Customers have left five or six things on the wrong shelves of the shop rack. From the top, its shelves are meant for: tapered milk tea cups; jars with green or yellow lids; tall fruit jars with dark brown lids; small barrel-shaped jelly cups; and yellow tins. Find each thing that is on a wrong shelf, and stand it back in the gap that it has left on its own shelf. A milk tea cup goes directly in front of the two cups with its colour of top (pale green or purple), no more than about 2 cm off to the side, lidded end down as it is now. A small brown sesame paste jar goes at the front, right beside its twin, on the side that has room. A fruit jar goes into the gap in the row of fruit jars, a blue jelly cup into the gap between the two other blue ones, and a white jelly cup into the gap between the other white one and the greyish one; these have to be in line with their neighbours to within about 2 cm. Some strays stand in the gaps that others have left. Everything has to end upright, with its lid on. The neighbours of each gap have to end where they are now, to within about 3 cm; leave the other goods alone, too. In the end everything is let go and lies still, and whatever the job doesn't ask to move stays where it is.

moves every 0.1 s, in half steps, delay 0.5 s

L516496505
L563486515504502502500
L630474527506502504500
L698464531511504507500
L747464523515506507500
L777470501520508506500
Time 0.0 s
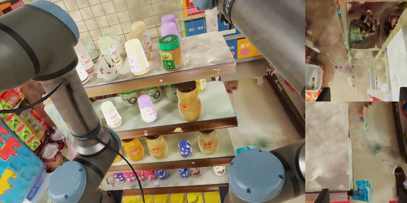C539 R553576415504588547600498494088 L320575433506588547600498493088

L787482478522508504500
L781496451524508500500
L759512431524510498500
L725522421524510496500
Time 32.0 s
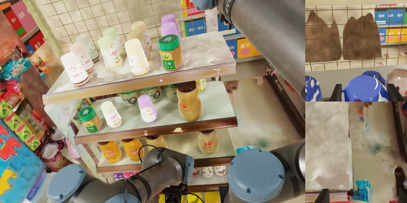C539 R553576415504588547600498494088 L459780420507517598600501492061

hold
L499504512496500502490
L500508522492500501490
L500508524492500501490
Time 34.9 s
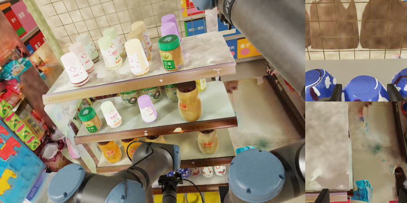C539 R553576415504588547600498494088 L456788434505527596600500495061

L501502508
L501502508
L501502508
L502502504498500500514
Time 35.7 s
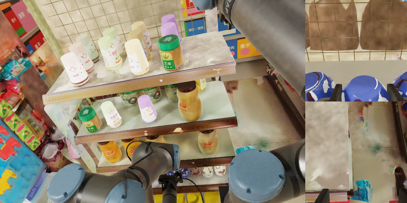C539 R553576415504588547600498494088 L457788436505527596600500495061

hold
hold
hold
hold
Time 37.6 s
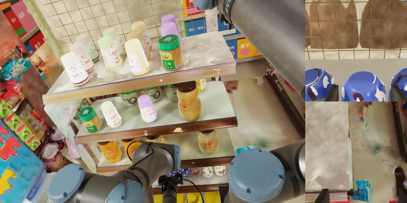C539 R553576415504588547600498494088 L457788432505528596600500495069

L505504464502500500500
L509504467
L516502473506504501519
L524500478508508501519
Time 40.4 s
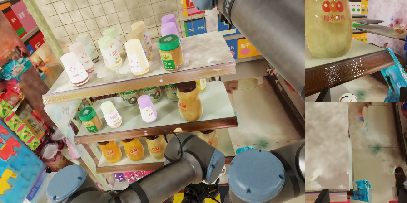C539 R553576415504588547600498494088 L512743396558520579580499441088

L461376513496474504500
L457376512500476500500
L453378512504476498500
L453378512504476498500
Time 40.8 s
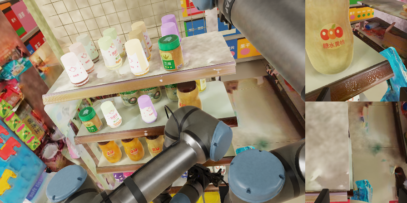C539 R553576415504588547600498494088 L514727397548544576584499446088

L455376512506476499500
L455376512506478497500
L455376512508478497500
L453376512508478497500
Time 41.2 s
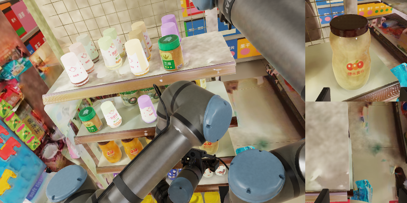C539 R553576415504588547600498494088 L507705400535548580592500460088

L453376510510480499500
L453376510510480499500
L453378510510480499500
L453376510508480499500
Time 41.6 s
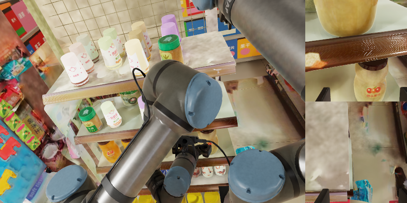C539 R553576415504588547600498494088 L499683402523545586596500474088

L453376508510482499500
L451376510510482499500
L449378508512482499500
L447378508510482499500
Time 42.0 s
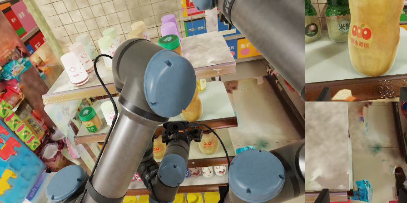C539 R553576415504588547600498494088 L490661404512540591599501486088

L444380503510484501500
L440382503510484501500
L434384498510484501500
L432386498510484501500
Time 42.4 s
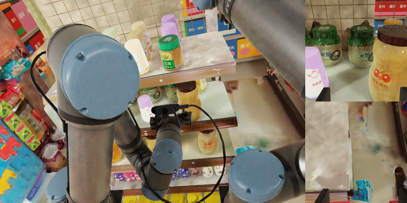C539 R553576415504588547600498494088 L482639406502534594600501498088

L428388496510486501500
L428390498510486501500
L426390496510486499500
L426388496508486499500
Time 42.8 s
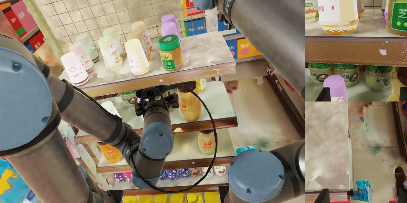C539 R553576415504588547600498494088 L470615406491527596600501510088

L426388492508486501500
L426388492508486501500
L433386488508488503500
L435384487506490502500
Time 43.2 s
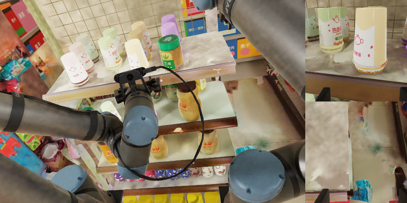C539 R553576415504588547600498494088 L457595406482522596598500519088

L452380478506494504500
L462378473503498506500
L483378458503504512500
L492380449500508518500
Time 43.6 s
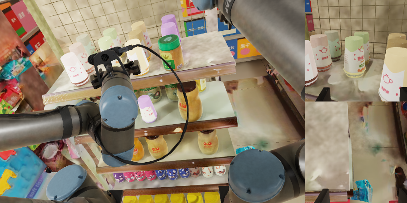C539 R553576415504588547600498494088 L444575404474517595596500527088

L496390431500508526500
L489398421497504532500
L480406408503502532500
L474408405512500529500
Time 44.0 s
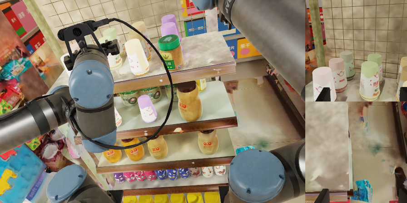C539 R553576415504588547600498494088 L436553399471514595596503529088

L467416413523502514500
L465418421530504501500
L469434441531510487500
L481456464523508488500
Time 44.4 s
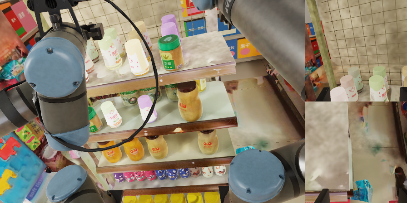C539 R553576415504588547600498494088 L435537388473510596595519525088

L480462472524512482500
L482466472524512480500
L480466472526516474500
L487480485518512481500
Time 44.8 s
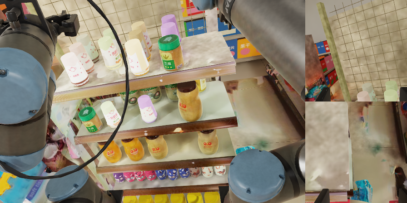C539 R553576415504588547600498494088 L430522373474495596594523527088

L491488491511510487500
L496494496504504494500
L500496498
hold
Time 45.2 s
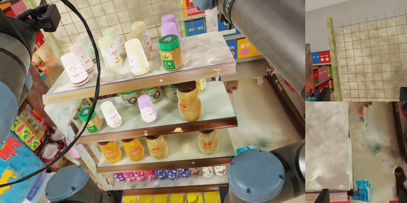C539 R553576415504588547600498494088 L426514367480481596597506521088

hold
hold
hold
L506500501
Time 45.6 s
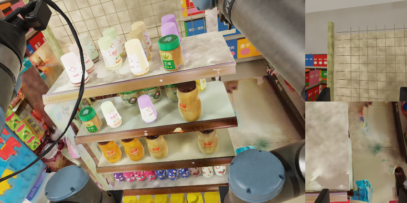C539 R553576415504588547600498494088 L425513365483478596598500518088

L524506502504498502500
L550514506506496502500
L579524511510492505500
L605534517511492507500
L625548523515492509500
L638566532517496511500
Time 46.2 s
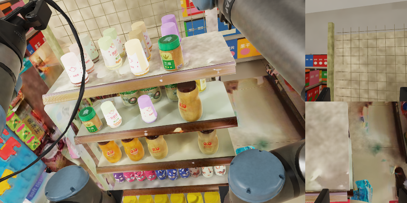C539 R553576415504588547600498494088 L425513365483477596598500518088

L649586543519496514500
L654608553519500516500
L651628563517502515500
L642650572513508517500
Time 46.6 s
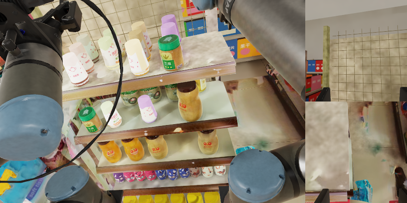C539 R553576415504588547600498494088 L440517368480471594598501522088

L632670579509510517500
L617690584504514518500
L597704582501516516500
L574714580495518516500
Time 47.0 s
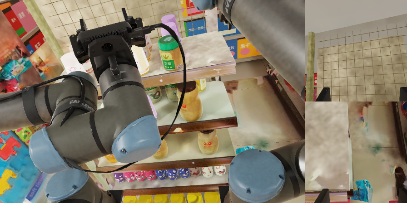C539 R553576415504588547600498494088 L470536377482458589597508523088

L552716575489518515500
L532714569485518513500
L513706557481518510500
L498694546479516506500
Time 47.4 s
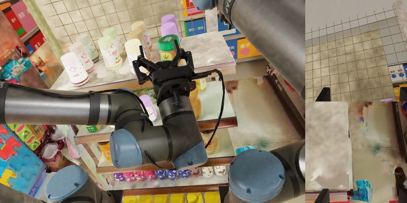C539 R553576415504588547600498494088 L491569392493453588597517516088

L487676533477512506500
L480654524480510504500
L479624516482508502500
L481592510486506501500
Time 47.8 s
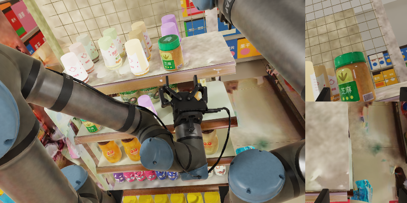C539 R553576415504588547600498494088 L498602403505459591597525505088

L488554505490502501500
L494526501
L498508500
hold
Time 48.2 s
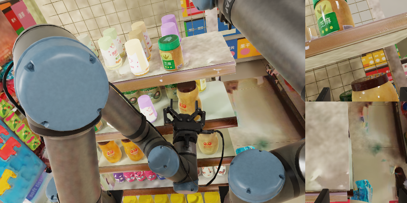C539 R553576415504588547600498494088 L496636409514473595596528493088

hold
hold
L503490506495506494500
L507480515487510487500
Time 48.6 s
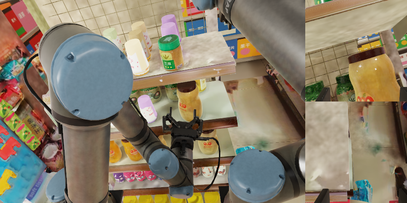C539 R553576415504588547600498494088 L494642410515477596596528491088

L510466525480516480500
L512462529476516478500
L513458537472516480500
L517456540471516482500
L515462539475512486500
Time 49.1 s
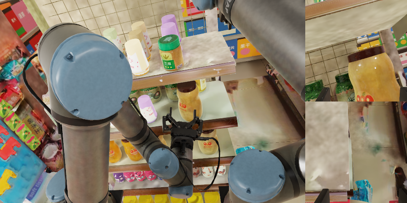C539 R553576415504588547600498494088 L494641411517480596596524488088

L513470533481510490500
L511480531486506495500
L512484529490504495500
L512490529492502497500
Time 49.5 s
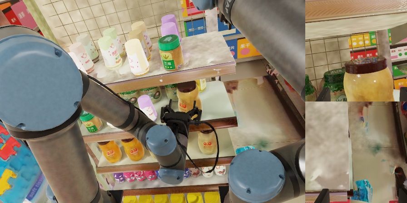C539 R553576415504588547600498494088 L496636416524492597597511477088

L510492529
L508494527496502500500
L508496521
L508498519
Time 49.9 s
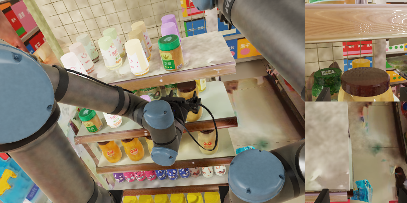C539 R553576415504588547600498494088 L499631422529502596596502471088

L506500519
L504500518
L505500516
L507500515
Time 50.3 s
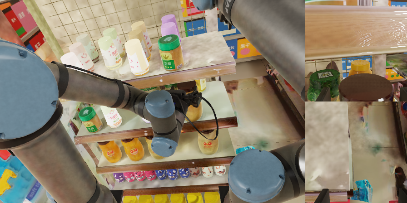C539 R553576415504588547600498494088 L500630427530505595595500470088

L505500512
L503500508
L503500508
L503500508
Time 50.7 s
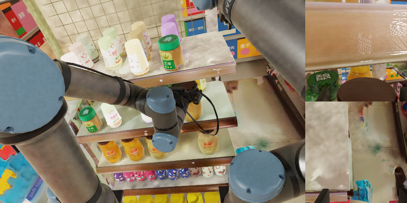C539 R553576415504588547600498494088 L501630431530505595595500470088

L503500510
L501500506500500500460
L502500502500500500460
L502500500500500500460
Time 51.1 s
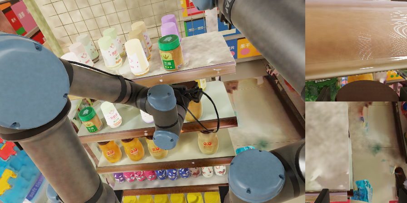C539 R553576415504588547600498494088 L502630433530505595595500470088

L500500500500500500460
L500500500500500500460
L500500500500500500460
hold
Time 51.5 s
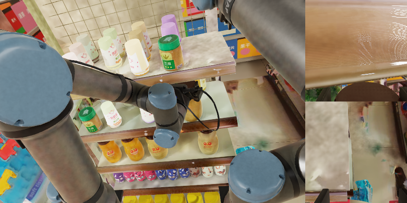C539 R553576415504588547600498494088 L502630434530505595595500470082

hold
hold
hold
L500496498
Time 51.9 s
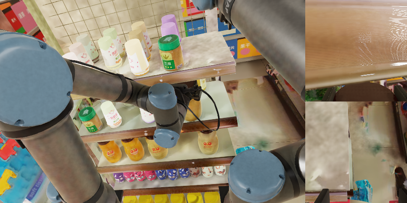C539 R553576415504588547600498494088 L502629434530505595595500470076

L500490498
L500482500
L502472502
L502476502
L502484500
L502494500
L502494500
L502494502
L502494502
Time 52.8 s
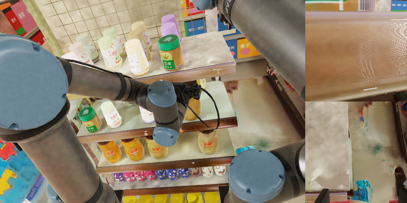C539 R553576415504588547600498494088 L502627434530506595595500470076

L500494502
L500494500
L499492490
L500488478
L497486468500502498490
L497486468
L495488467
L499488468502500496490
L497488468
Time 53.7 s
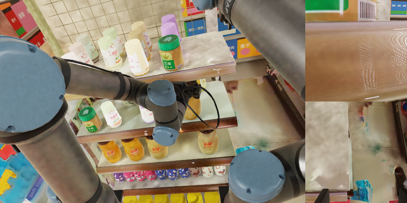C539 R553576415504588547600498494088 L502627433530505595595500470076

L497488468
L497488468500502500490
L497490468
L497488468
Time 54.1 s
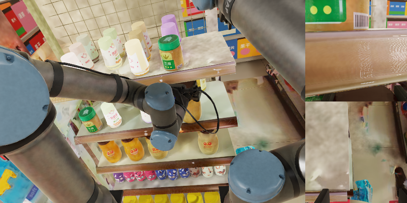C539 R553576415504588547600498494088 L501625426531506595595500469076

L495490467
L495490467502502498490
L495492467
L497492468502504500490
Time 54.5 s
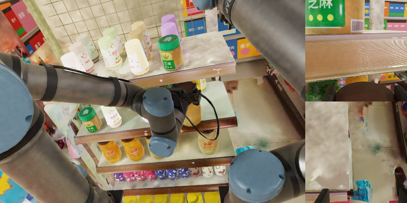C539 R553576415504588547600498494088 L501624421531505595595499469076

L497492468
L497494468
L495494467500504500490
L495496467
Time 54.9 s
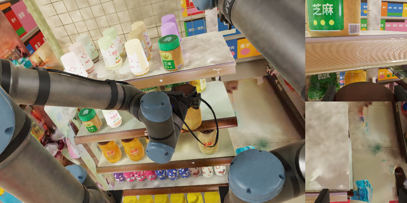C539 R553576415504588547600498494088 L500623415532505594595499468076

L495496467
L497500468500504500490
L495504467
L495510469500506500490
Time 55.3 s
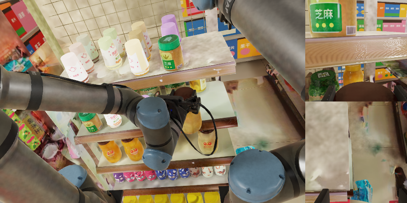C539 R553576415504588547600498494088 L499623409534505594594500466076

L496512472
L494518477
L496520480500504498490
L495526484
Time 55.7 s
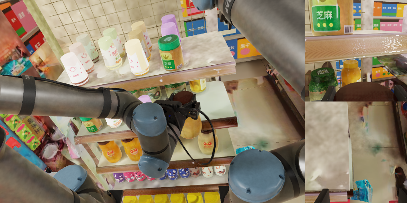C539 R553576415504588547600498494088 L498623404536506593593500464076

L497526486
L497526490
L495530492
L497530494
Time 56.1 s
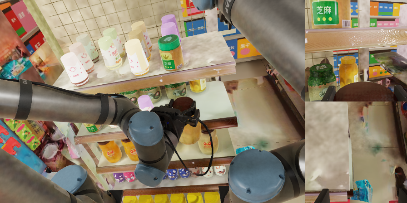C539 R553576415504588547600498494088 L497627399538506592593500462076

L498530496502502500490
L496530496
L496530496
L496530498
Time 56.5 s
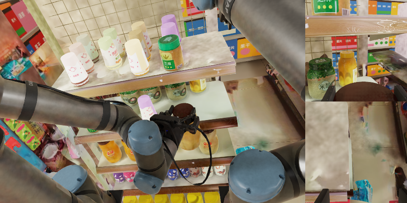C539 R553576415504588547600498494088 L496632396539506592592500461076

L498530500
L498532500
L498532500
L496532500
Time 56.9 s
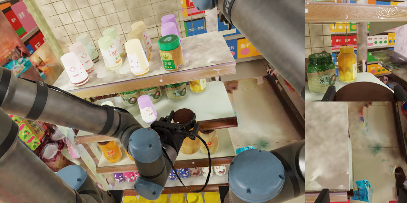C539 R553576415504588547600498494088 L495638395540506592592500460076

L496530500
L498530500
L498530500
L498530502
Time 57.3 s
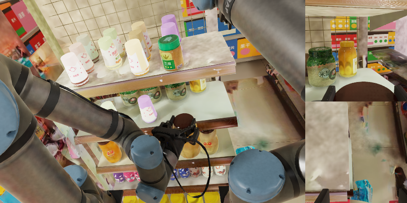C539 R553576415504588547600498494088 L495644395540506592592500460076

L496532502500498500490
L496532502
L496532502
L496530502
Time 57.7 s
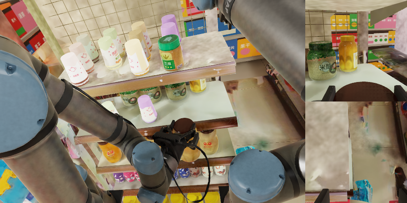C539 R553576415504588547600498494088 L494649395540506592592500460076

L496530504
L496530504500498500490
L496530504
L496530502
